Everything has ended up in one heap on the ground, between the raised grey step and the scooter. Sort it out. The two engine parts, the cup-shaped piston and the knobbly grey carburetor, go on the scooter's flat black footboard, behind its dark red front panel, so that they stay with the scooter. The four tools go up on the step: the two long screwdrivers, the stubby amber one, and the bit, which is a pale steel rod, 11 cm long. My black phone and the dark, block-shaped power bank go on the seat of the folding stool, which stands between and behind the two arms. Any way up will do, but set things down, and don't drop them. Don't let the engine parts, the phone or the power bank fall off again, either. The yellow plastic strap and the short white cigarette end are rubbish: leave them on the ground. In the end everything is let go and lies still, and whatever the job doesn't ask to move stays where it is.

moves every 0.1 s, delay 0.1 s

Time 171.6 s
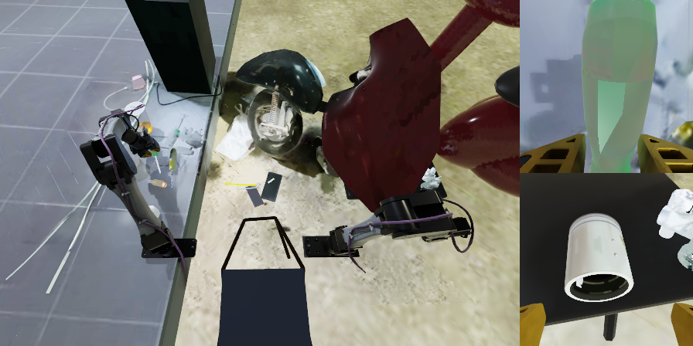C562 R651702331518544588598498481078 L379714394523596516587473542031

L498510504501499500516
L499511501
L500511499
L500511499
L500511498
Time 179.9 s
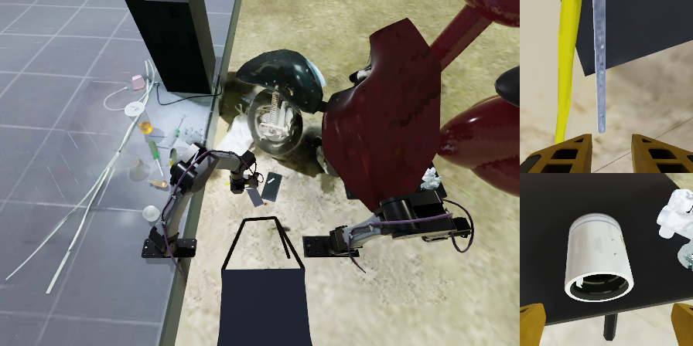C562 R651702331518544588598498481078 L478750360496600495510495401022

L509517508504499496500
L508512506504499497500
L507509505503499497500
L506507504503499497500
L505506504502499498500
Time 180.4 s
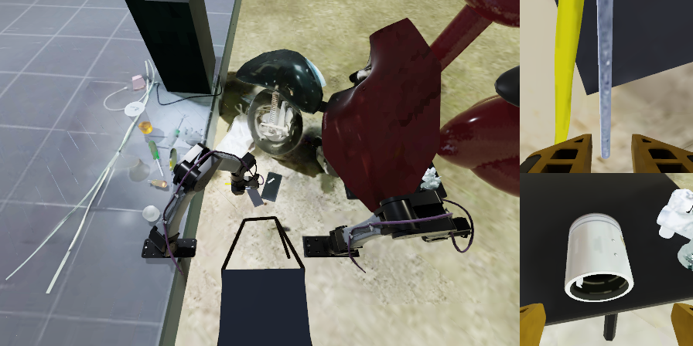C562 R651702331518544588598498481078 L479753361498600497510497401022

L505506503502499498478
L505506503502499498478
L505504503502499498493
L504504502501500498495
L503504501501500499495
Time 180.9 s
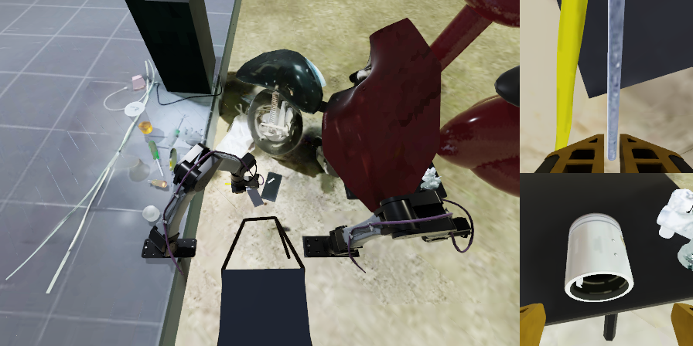C562 R651702331518544588598498481078 L479754361498600497510497401006

L503504501501500499495
L502495501
L502486501
L498468501
L495450502
L485434502
L477423503
L468424501
L460431498
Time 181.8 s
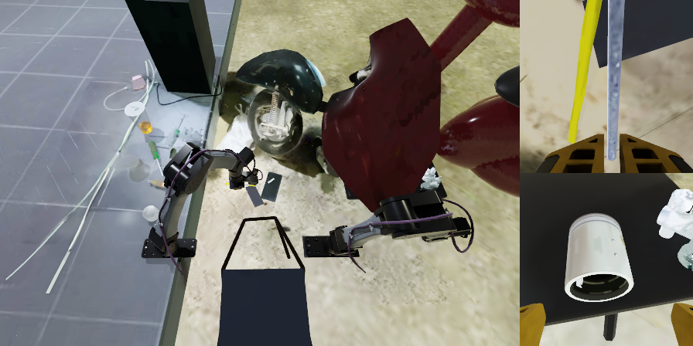C562 R651702331518544588598498481078 L477740362500600500511500401006

L468452494497502502495
L479469491497503502495
L488481491497503502495
L491484492498503501495
L493483494
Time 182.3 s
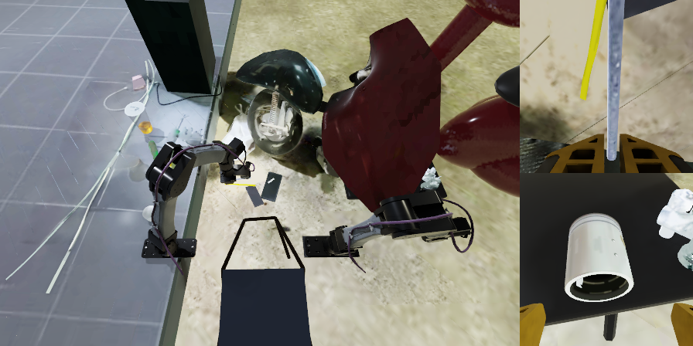C562 R651702331518544588598498481078 L470729362500600499512499401006

L494483495
L495484497
L497488499
L498494500
hold
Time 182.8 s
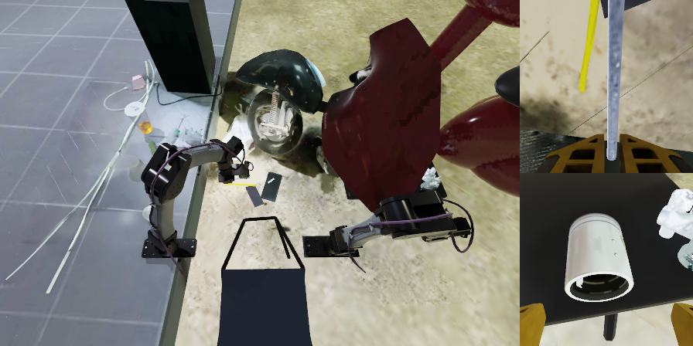C562 R651702331518544588598498481078 L469725361499600499509499400006

hold
hold
L501500502
hold
hold
L502500501
L502500501
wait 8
L493489500500494500495
L485478500500489500495
L473472498500485500495
L463469496500482500495
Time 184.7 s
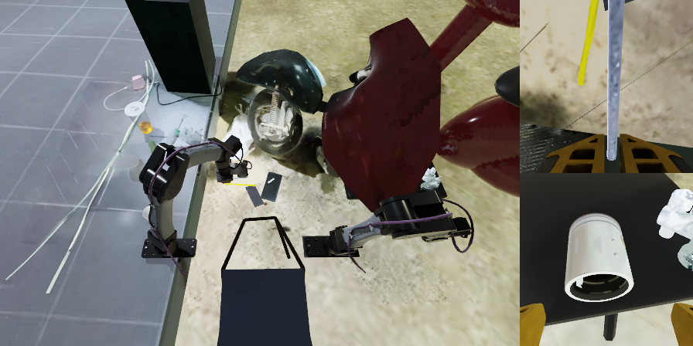C562 R651702331518544588598498481078 L465721362500600499516499401006

L460474492499483500495
L455484486496485501495
L454490483495487502495
L456493483495488502495
L457493484496489501495
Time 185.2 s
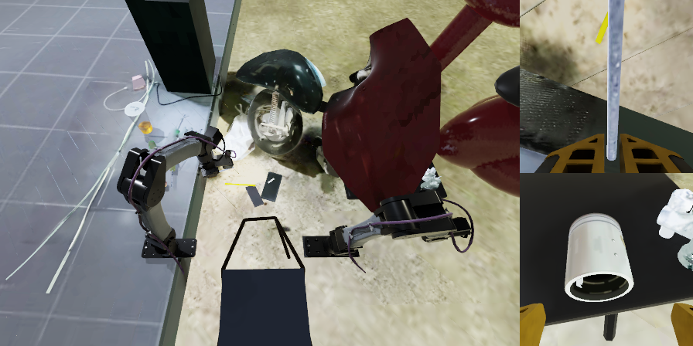C562 R651702331518544588598498481078 L449712363500600501535501406006

L456493485497490501495
L457494485497491501495
L457494485497491501495
L457495485497491500495
L459496485497492500495
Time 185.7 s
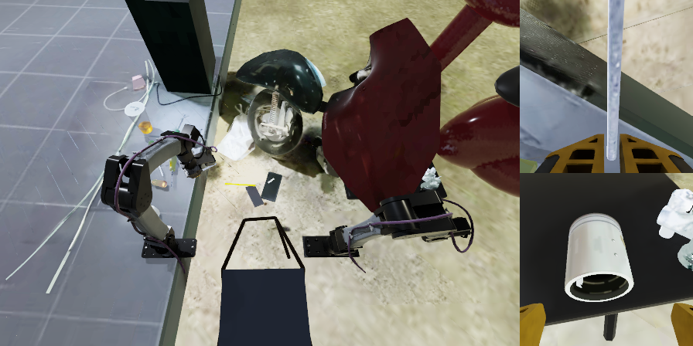C562 R651702331518544588598498481078 L432709361500600502551501414006

L458496484496492500495
L459495484496492500495
L461496484496492500495
L461496484496491500495
L461495484497491500495
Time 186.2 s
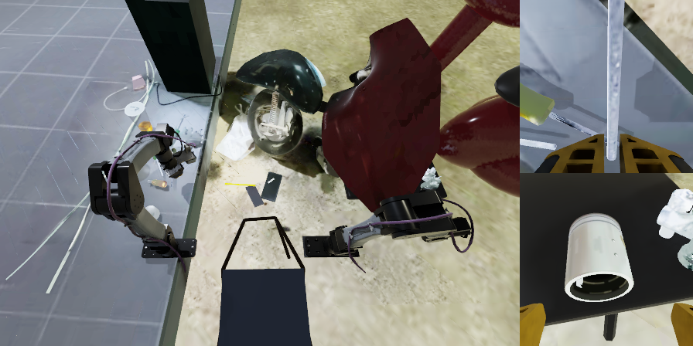C562 R651702331518544588598498481078 L414706360500600501564501423006

L462495485497492499495
L461493487498492499495
L461492489498493499495
L463490492499494500495
L462491494499494500495
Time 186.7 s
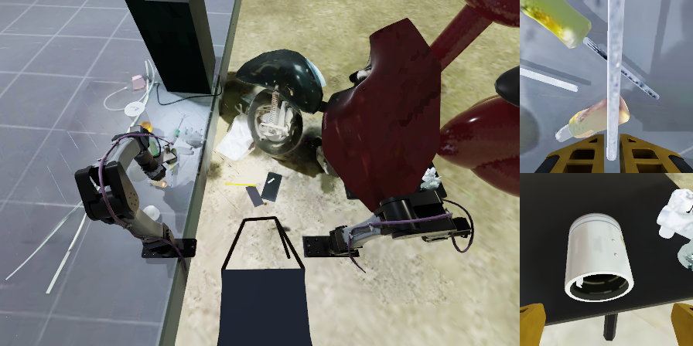C562 R651702331518544588598498481078 L396704356500600500575500434006

L461494493498494499495
L459497492497494499495
L459504491496491498495
L460511491495489497495
L467513491496489497495
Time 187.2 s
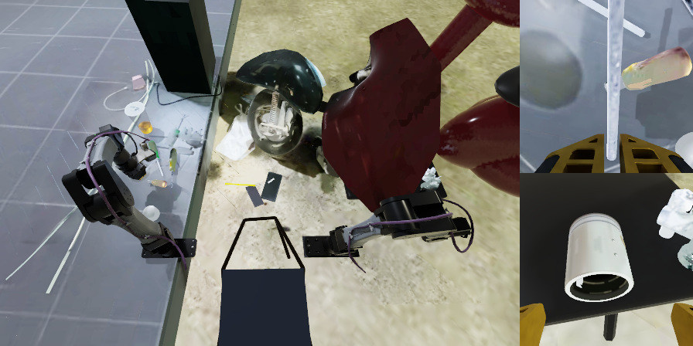C562 R651702331518544588598498481078 L378701355499600502584502446006

L475525493496489497495
L483536496497489498495
L487539500498491498495
L491542501499493499495
L495541500500495499495
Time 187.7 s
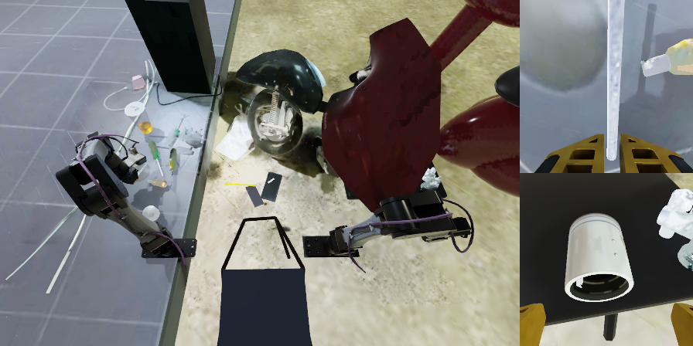C562 R651702331518544588598498481078 L370708353501600499589499455006

L497537501500497500495
L498533501
L498525502500498500516
L499519500500498500516
L500515499499498499513
